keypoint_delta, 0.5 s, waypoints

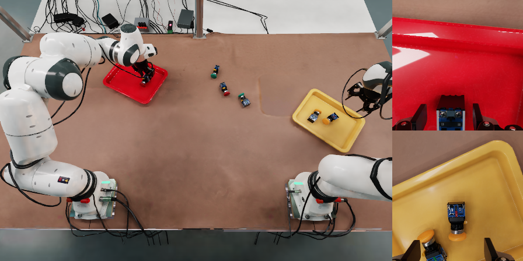R 757 865 443, 0 100 0, 47 0 -88, 72. L -313 1005 713, -1 100 -1, 93 0 -37, 54. Camera 1034, -1 94 34, 100 1 0

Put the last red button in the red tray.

R500500500498500504502500496 L541413485526498500489502505
